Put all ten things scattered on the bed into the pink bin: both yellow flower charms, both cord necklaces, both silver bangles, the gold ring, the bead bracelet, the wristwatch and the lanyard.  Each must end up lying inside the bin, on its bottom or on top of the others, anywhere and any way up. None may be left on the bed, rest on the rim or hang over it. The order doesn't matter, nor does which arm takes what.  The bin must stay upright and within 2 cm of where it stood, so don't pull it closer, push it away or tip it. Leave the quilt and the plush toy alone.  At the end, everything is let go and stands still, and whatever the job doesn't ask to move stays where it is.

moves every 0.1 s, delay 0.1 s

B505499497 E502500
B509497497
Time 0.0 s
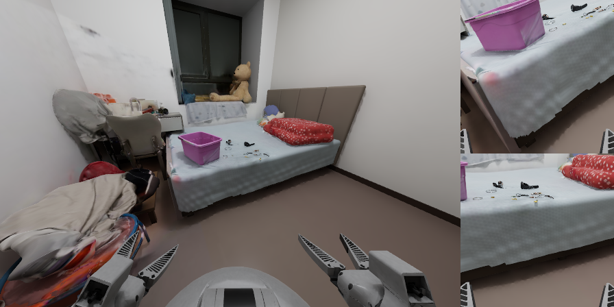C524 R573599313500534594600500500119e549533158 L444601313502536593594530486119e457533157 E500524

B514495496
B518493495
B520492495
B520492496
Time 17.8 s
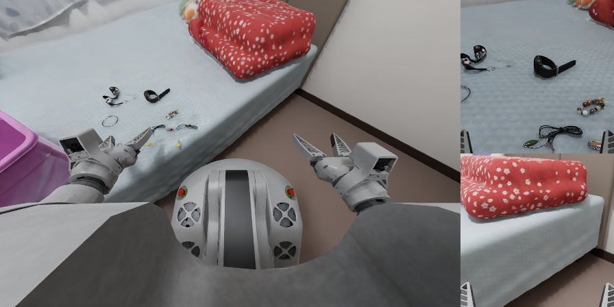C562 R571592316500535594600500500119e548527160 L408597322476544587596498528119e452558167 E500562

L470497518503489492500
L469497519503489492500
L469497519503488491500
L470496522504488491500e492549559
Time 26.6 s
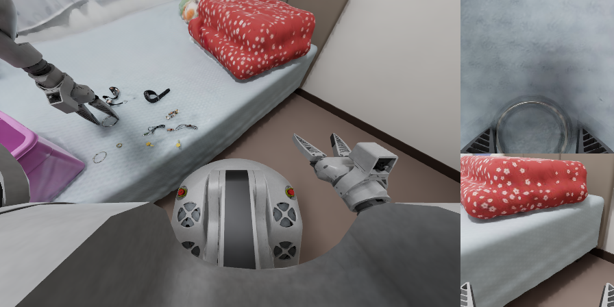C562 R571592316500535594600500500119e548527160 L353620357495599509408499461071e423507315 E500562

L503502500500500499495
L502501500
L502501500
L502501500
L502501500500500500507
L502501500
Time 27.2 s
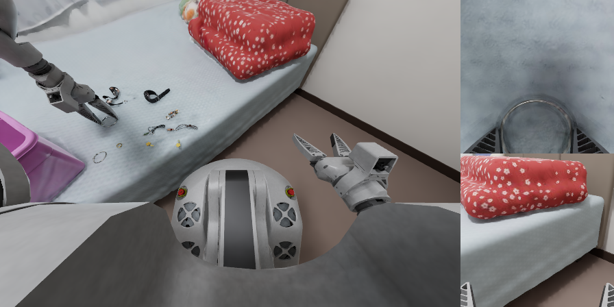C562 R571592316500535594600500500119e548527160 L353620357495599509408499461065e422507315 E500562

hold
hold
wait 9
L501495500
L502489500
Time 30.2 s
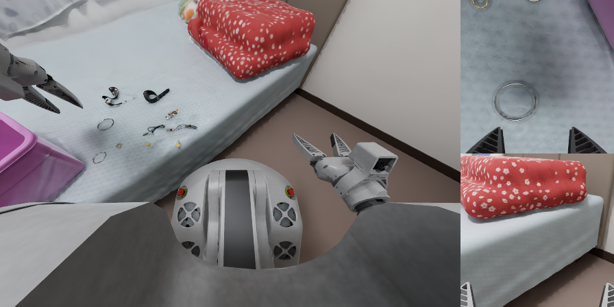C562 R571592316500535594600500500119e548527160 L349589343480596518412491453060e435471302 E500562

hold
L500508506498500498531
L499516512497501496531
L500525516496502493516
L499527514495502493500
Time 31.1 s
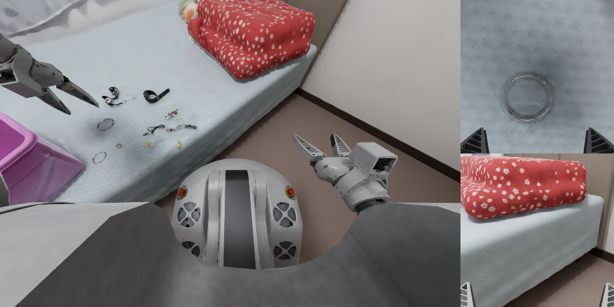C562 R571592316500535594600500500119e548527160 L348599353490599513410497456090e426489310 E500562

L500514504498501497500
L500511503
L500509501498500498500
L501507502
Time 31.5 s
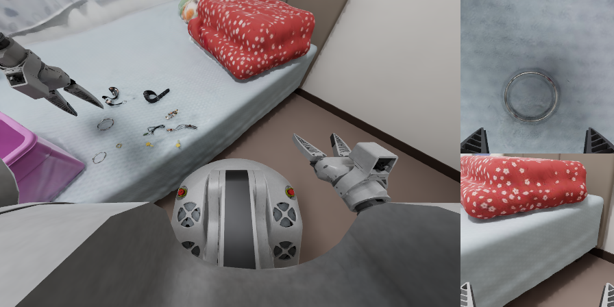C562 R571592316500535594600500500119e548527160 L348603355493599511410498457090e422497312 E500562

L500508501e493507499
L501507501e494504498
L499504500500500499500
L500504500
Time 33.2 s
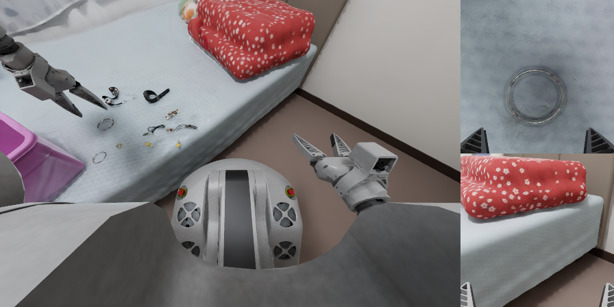C562 R571592316500535594600500500119e548527160 L348607356495599509409500458090e419502312 E500562

L506513493
L504516498
L502516498500501500500
L501513500500501500493
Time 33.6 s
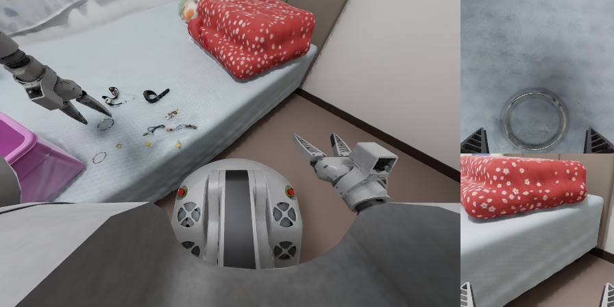C562 R571592316500535594600500500119e548527160 L351613352496600508409499458090e420499312 E500562

L499511501500501500493
L499508501
L499507502
L499506503
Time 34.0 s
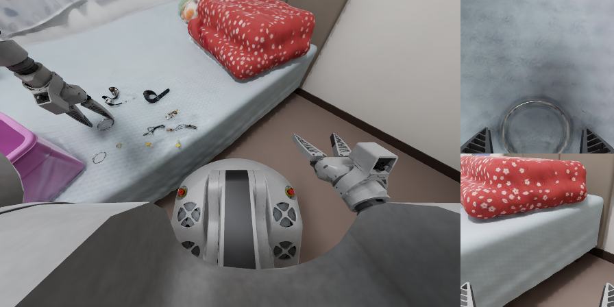C562 R571592316500535594600500500119e548527160 L351617351496600508409500459083e420502313 E500562

L498506502
L498505502
L498504503
L498502503
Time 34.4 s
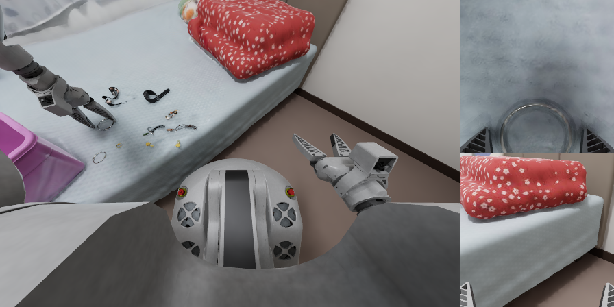C562 R571592316500535594600500500119e548527160 L351620351496600508409500458083e420503313 E500562

L498502502
L498502503
L499501503
L499500502
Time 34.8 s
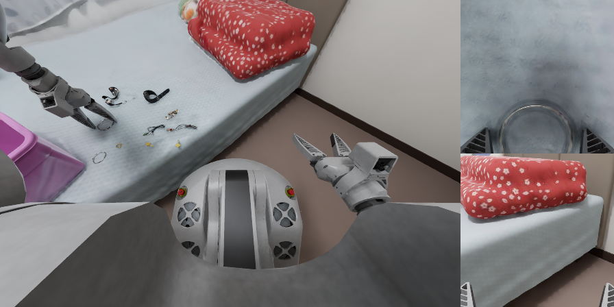C562 R571592316500535594600500500119e548527160 L351621351496600508409500459083e420504313 E500562

L499500502
L499500503
L499500503
L499500502
L499500502
L499500503
L499500503
L499500502
L499500502
L499500503
L499500503
L499500502
L499501502
L499501503
L499501503
L499501502
L499501502
L499501503
L499501503
L499501502
L499501502
L499501503
L499501503
L499501502
L499501502
L499501503
L499499503
L499497502
L499497502
L499497502
L498499502
L498500502
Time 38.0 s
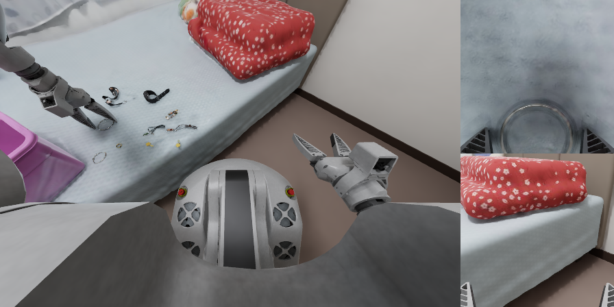C562 R571592316500534594600500500119e548527160 L351621352496600508409500458083e420503313 E500562

L498500502
L498501502
L499500502501500500492
L499500502501500500492
L499500503501500501482
L499500503501500500486
L500500500500500500495 B500500500
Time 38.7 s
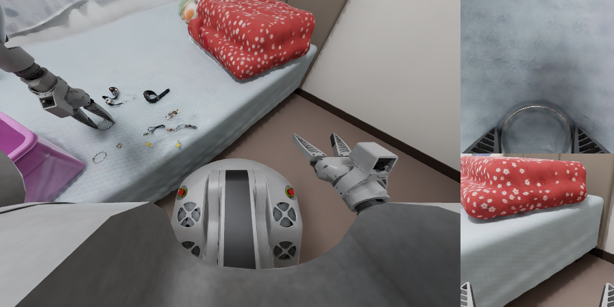C562 R571592316500534594600500500119e548527160 L351621351496600508409500458066e420503313 E500562

B500500500
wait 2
L500494501500500500507
L500488500
L499474500
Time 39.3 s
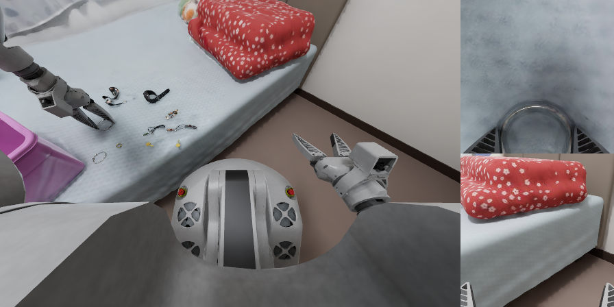C562 R571592316500534594600500500119e548527160 L351620351497600508409500458065e420502312 E500562

L499464500
L498454493505498505500
L497449485509497508500
L498441484512497510500
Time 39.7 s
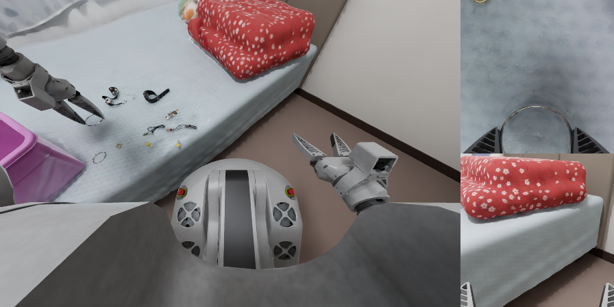C562 R571592316500534594600500500119e548527160 L350607346492599509410497457065e423490309 E500562

L498441486512496510500e538438470
L496442485511495510500e540452472
L494443483510495510500
L490445480510494509500
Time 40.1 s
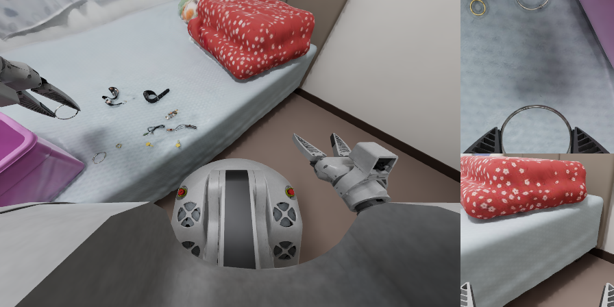C562 R571592316500534594600500500119e548527160 L348586337478595522414492450065e436465297 E500562

L487447478509493508500
L485458476507492506500e521483481
L483467476506491504500e514490488
L483478476504492502500
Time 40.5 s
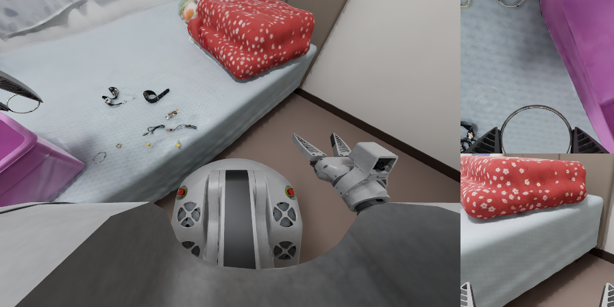C562 R571592316500534594600500500119e548527160 L343568326467590528421490440065e444455286 E500562

L482484475503492501500
L482492473502491500500
L481497472502490499500
L480502471502490498500
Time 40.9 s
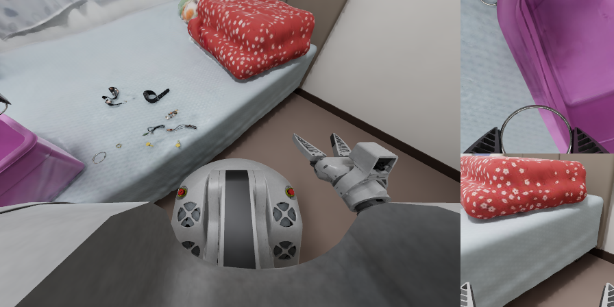C562 R571592316500534594600500500119e548527160 L336563316463589527429491431065e443453284 E500562

L480504472501491498500e484506506
L480509474500491498500e482510511
L481514476499492497500
L482521479498492496500
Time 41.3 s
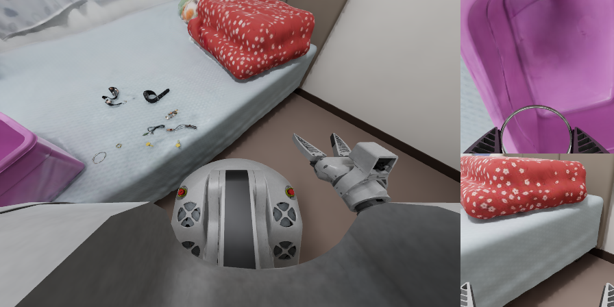C562 R571592316500534594600500500119e548527160 L328565304462590523438494422065e436455285 E500562

L483525482498493495500
L485530484497494495500
L486532487497494495500e471526516
L487534491497495494500e471530517
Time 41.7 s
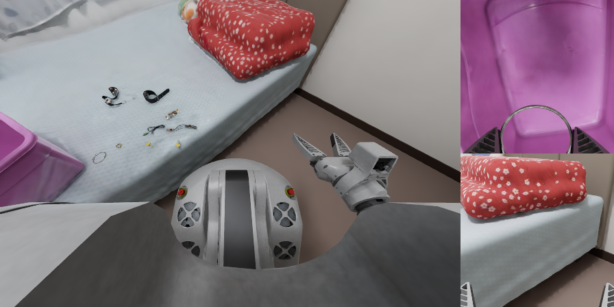C562 R571592316500534594600500500119e548527160 L322576298467593517445495417065e425461288 E500562

L488535492497496493500
L489535493497496493500
L490535494497497493500
L490536495497497493500
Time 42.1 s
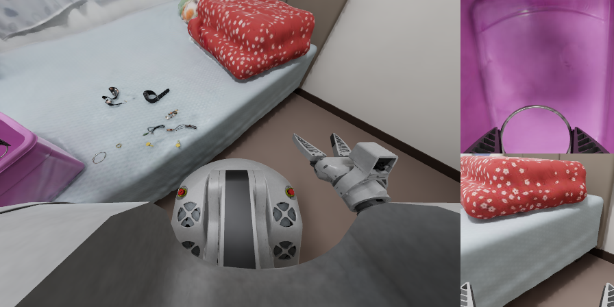C562 R571592316500534594600500500119e548527160 L318589295475596511449497414065e413473293 E500562

L490536494497497493500e471543507
L491536495498497493500e472545505
L491535494497497494500
L494523495498498497500
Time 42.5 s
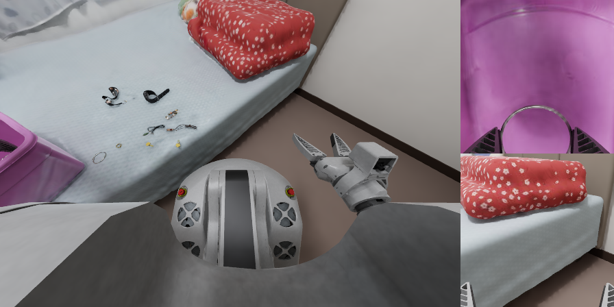C562 R571592316500534594600500500119e548527160 L315602294484598507451499413065e402488294 E500562

L495518496499499498500
L495517499500499497500
L495517498499498497500
L496514496
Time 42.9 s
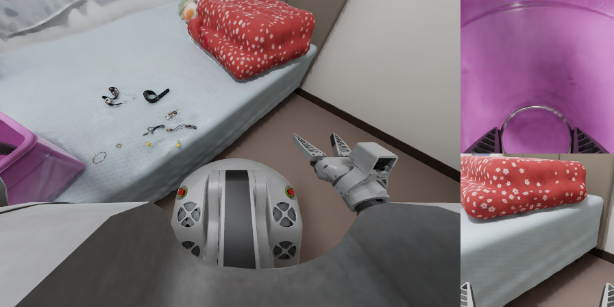C562 R571592316500534594600500500119e548527160 L313610294488599506453500412065e396497293 E500562

L496510498
L497508499500500499500
L497507499
L497506498
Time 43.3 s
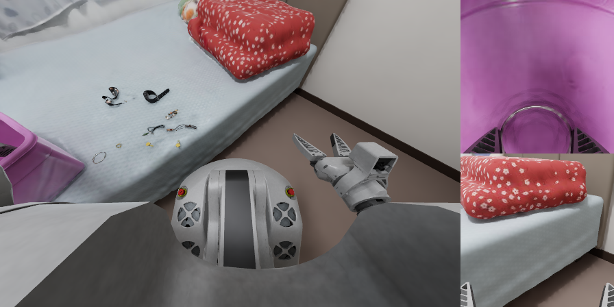C562 R571592316500534594600500500119e548527160 L312614293490599505453500412065e394503292 E500562

L498505499
L498505500500499499500e497512500
L497505500e497514500
L498504499
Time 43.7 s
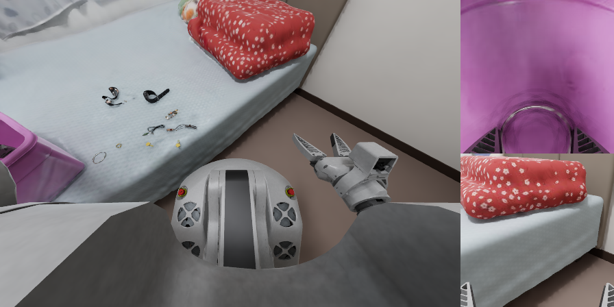C562 R571592316500534594600500500119e548527160 L312616293491599505454500411065e393506291 E500562

L499502500500500500521
L499502502500500500521
L499501502500500500513
hold
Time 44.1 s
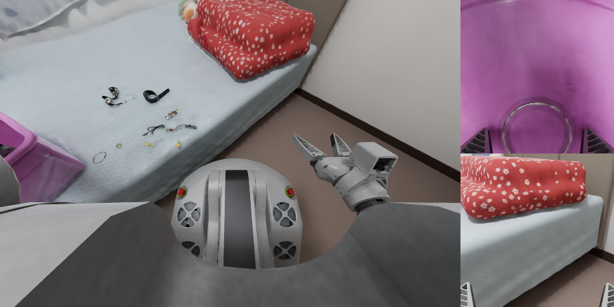C562 R571592316500534594600500500119e548527160 L311617293491600504454500411084e392508291 E500562

hold
hold
L504485500501495502500
L508470500502490503500
L513455504503488504500
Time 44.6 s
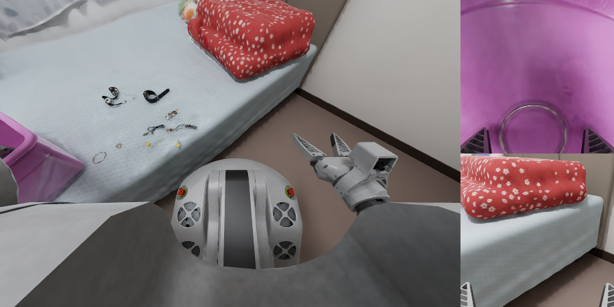C562 R571592316500534594600500500119e548527160 L313614291490599504459500409085e394504293 E500562

L516448504504486505500
L519446504504484506500
L521447504504483507500e545471524
L525451503503483507500e548482526
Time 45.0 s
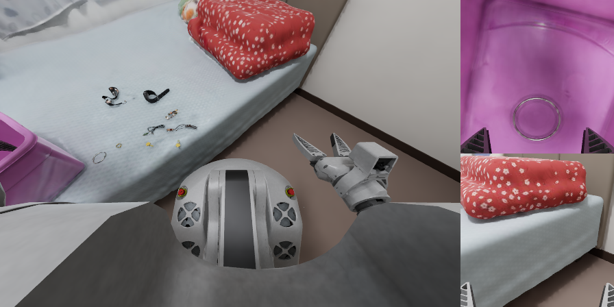C562 R571592316500534594600500500119e548527160 L319595291482598506481503402085e406488298 E500562

L528457503502484506500
L529461503501483505500
L529465504500483505500
L530472506498483504500
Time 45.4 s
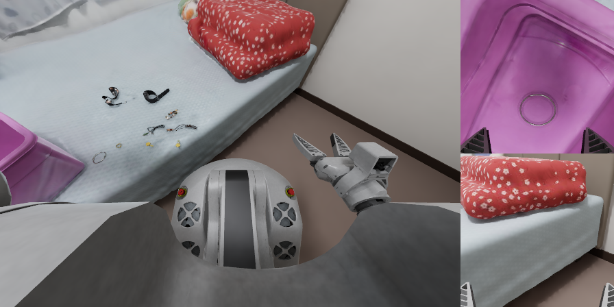C562 R571592316500534594600500500119e548527160 L329577292472596504506506400085e423484307 E500562

L531477508497483503500
L533484510495484501500e530526519
L534490510494485500500e535514513
L534490512495484501500
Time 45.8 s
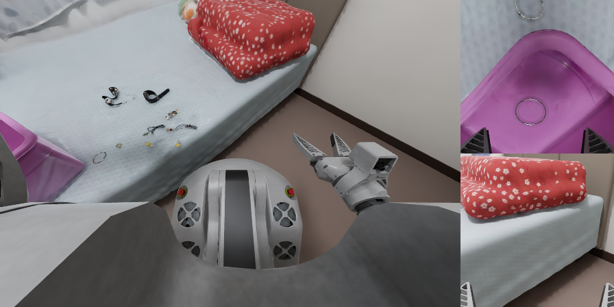C562 R571592316500534594600500500119e548527160 L340569296469595494529504404085e436493315 E500562

L537491514495482501500e551501504
L539496515494480501495e556496500
L540496519495479501495e554496497
L538502519495479501495e545504497
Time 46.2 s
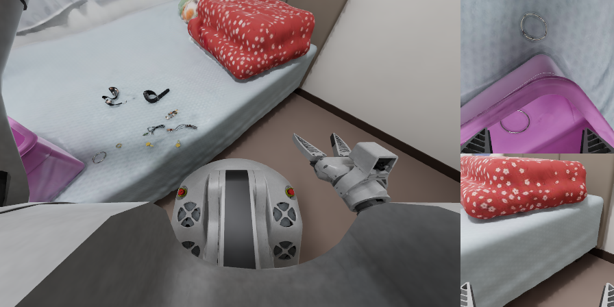C562 R571592316500534594600500500119e548527160 L352568301471594481550498413082e451495317 E500562

L530507517496482502500
L520516514497484503500
L516523511496484504500
L510529506496485504494e510515501
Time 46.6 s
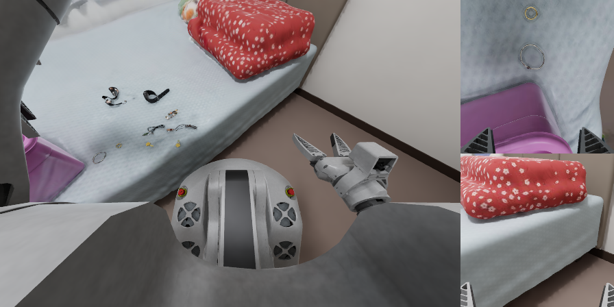C562 R571592316500534594600500500119e548527160 L363573308476592469571495430078e463499317 E500562

L506532504497487504494e505510501
L501529503499489504495
L499531501499489503500
L498533498498490503500
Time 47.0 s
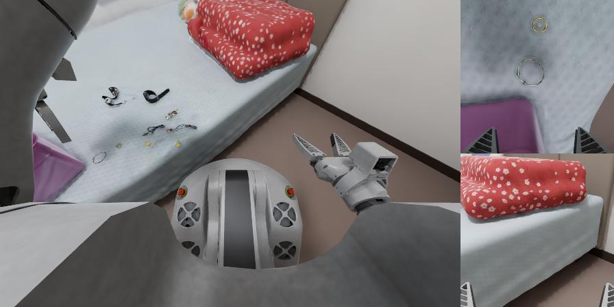C562 R571592316500534594600500500119e548527160 L366586310478590462582496443070e466506318 E500562

L498531496498491503500e493506502
L498520496499494502500e494493500
L495511498501494502500
L496513498500494502500
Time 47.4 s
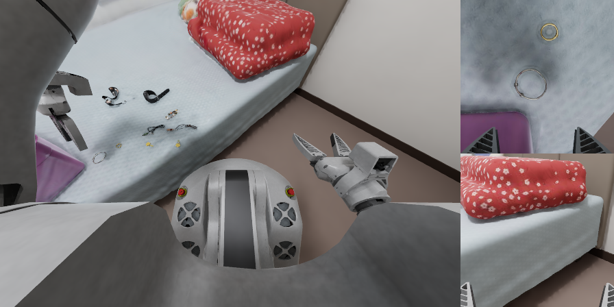C562 R571592316500534594600500500119e548527160 L366597309480589458588498452070e464510319 E500562

L497515497500495501500
L497513497500496501500e491490500
L497510497500497501500e491484499
L496503500501497502500
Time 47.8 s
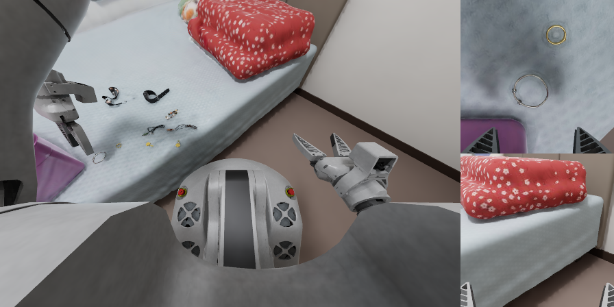C562 R571592316500534594600500500119e548527160 L365603308481588457591499458070e461510320 E500562

L497503499500497501500
L498504499e492488499
L499505498500498500500e491483498
L497501501501497501500
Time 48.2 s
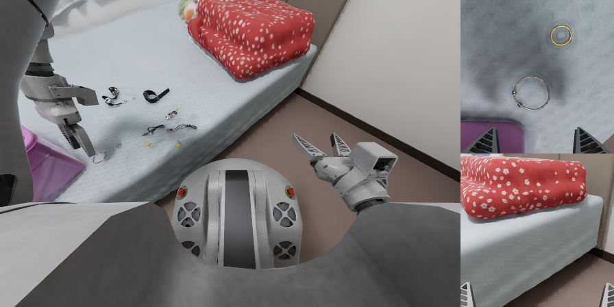C562 R571592316500534594600500500119e548527160 L365606307482588456592499460070e458507319 E500562

L497502500
L499502499e494489498
Le495489498
L497497501
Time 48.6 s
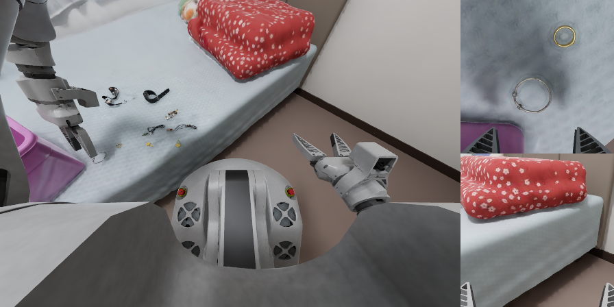C562 R571592316500534594600500500119e548527160 L364607307482588455592499462070e456504319 E500562

L498498501
L498498500
L498498500
L498498500
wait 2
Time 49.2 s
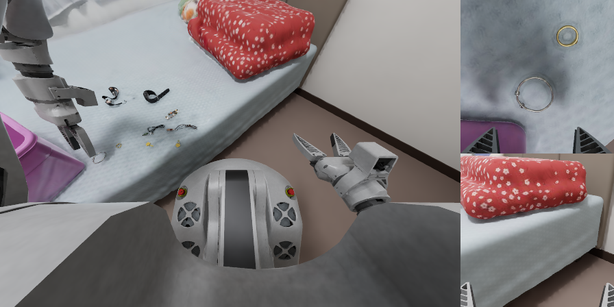C562 R571592316500534594600500500119e548527160 L364607307482588456593500462070e456503319 E500562

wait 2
L500505502500503501500
L500510503500507500500
L503517502500510499500
L502520501500510499500e503493498
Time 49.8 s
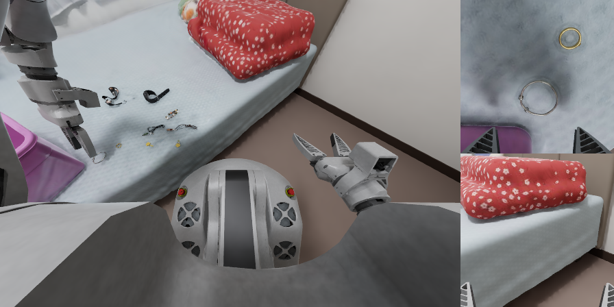C562 R571592316500534594600500500119e548527160 L363609308479588457590501457070e457502319 E500562

L503516501499508500500e500491498
L502512500
L501510499
L501510498
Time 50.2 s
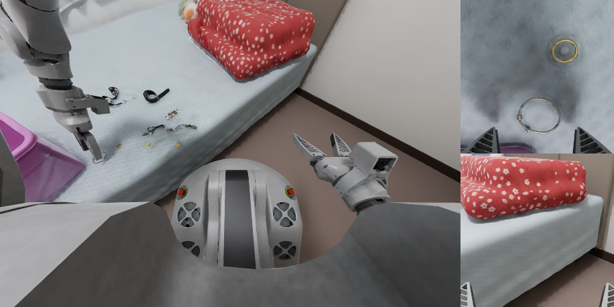C562 R571592316500534594600500500119e548527160 L363615308474588459586501448070e457501318 E500562

L502510499500499499494e493498500
L502509500500499499494e492495499
L500506500
L500503500
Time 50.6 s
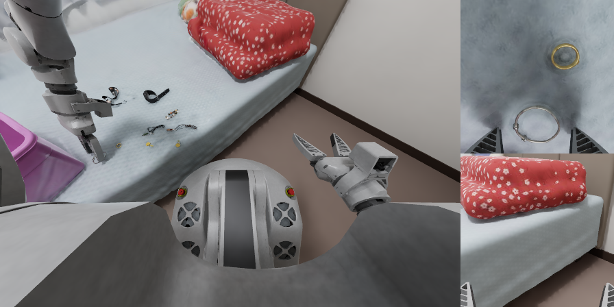C562 R571592316500534594600500500119e548527160 L363618308475588458586500449063e455501318 E500562

L501504500500500500496
L501506500
L502506500500500500495e496496499
L502505500e495494499
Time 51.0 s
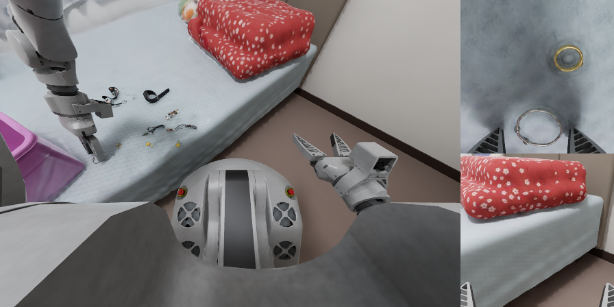C562 R571592316500534594600500500119e548527160 L363619308475587458586500449058e454501318 E500562

L500502500501500500494
L500502501501501500495
L501501501
L503501501
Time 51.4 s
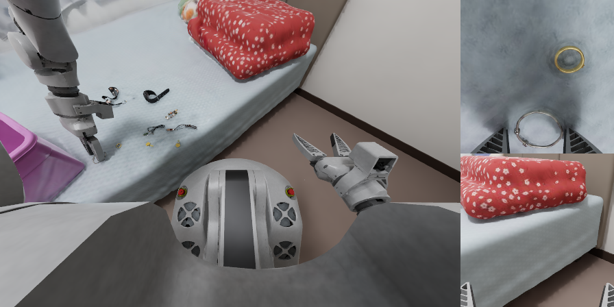C562 R571592316500534594600500500119e548527160 L363620308475588459586501449051e453499318 E500562

L503501501
L502502501
L502502500500500499485
L502502500500500499485
L502501500500500499494
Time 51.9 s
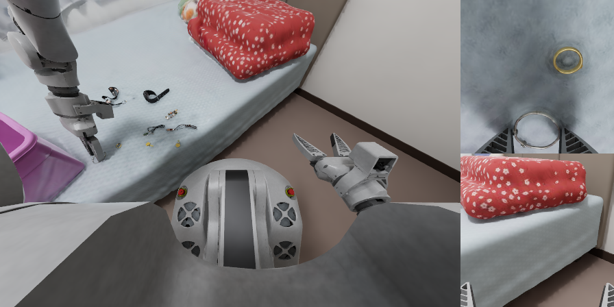C562 R571592316500534594600500500119e548527160 L363620308475588459586501449042e453499318 E500562

L501501500500500499495
L501501500500500499495
L502501500500500500505
hold
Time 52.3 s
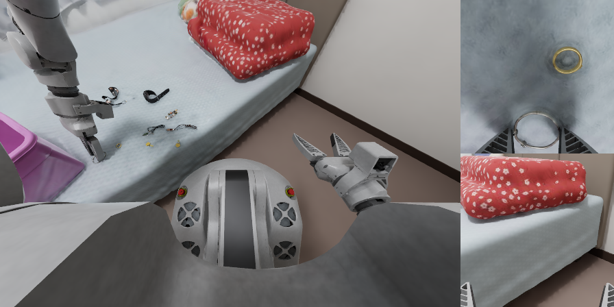C562 R571592316500534594600500500119e548527160 L363620308475588459586500449042e453499318 E500562

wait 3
L501495501
L502489502
L505475506
L506463508500501500500
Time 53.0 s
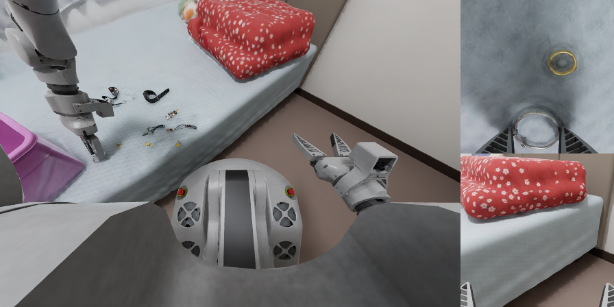C562 R571592316500534594600500500119e548527160 L365617309476588459586500449042e455497317 E500562

L499454517501509502500
L493449524501517503500
L490447526502520503500e515458477
L488447524502520503500e510456474
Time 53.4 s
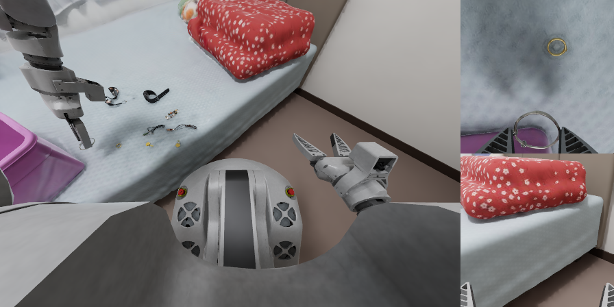C562 R571592316500534594600500500119e548527160 L364600315468587463577501436042e460487312 E500562

L486449520503519503500
L485451516503520503500
L483455510502520503500
L481458507502520503500e496462467
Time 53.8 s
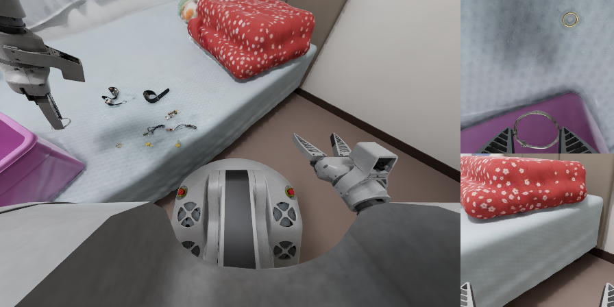C562 R571592316500534594600500500119e548527160 L358581321455586476555506417042e463472302 E500562

L477464501502519502500e488461466
L475469496503518501500
L473479489502517501500
L474486486501516501500
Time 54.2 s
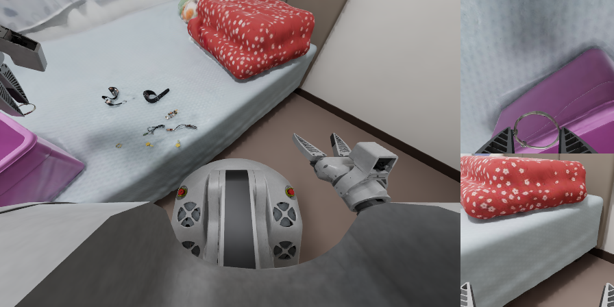C562 R571592316500534594600500500119e548527160 L348567321447584491530508405042e460459291 E500562

L473493483501515501500e476479475
L473497482501515500500e472480475
L472501481501514500500
L473504482501514500500
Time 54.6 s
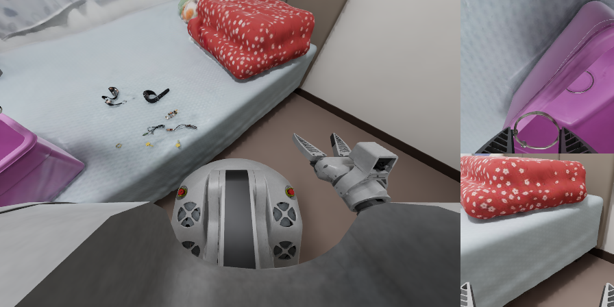C562 R571592316500534594600500500119e548527160 L335563314444583504507509401042e451452282 E500562

L473510482500515500500
L474514483500515500500
L476520485500514500500
L476523488501514500500e465507499
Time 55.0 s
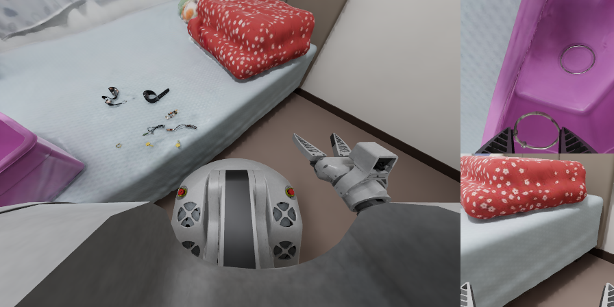C562 R571592316500534594600500500119e548527160 L324567307446582515485508402042e439450277 E500562

L477527491500513500500e464511504
L478530493499513500500
L480531496499513500500
L481533497499512500500
